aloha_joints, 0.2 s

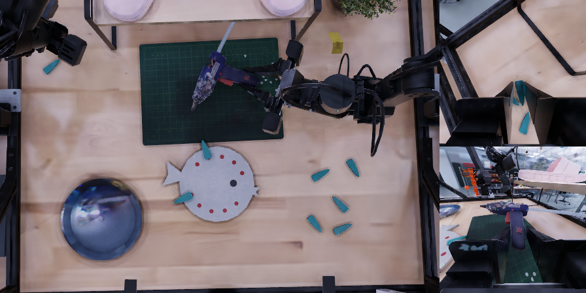R joints -2 115 21 80 17 2, 63 -59 77, 32 92 -22, 95 -32 3, 26. L joints 47 65 22 -22 -12 -9, 186 324 40, 43 -15 -89, -52 -85 -11, 14. Camera -115 -5 844, 6 0 -100, -2 -100 0
[0.814, 1.141, 0.382, -0.385, -0.206, -0.159, 0.18, -0.030, 2.005, 0.367, 1.404, 0.296, 0.041, 0.32]

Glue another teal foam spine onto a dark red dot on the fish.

[0.620, 0.997, 0.365, -0.618, -0.344, -0.126, 0.10, -0.030, 2.005, 0.367, 1.404, 0.296, 0.041, 0.00]
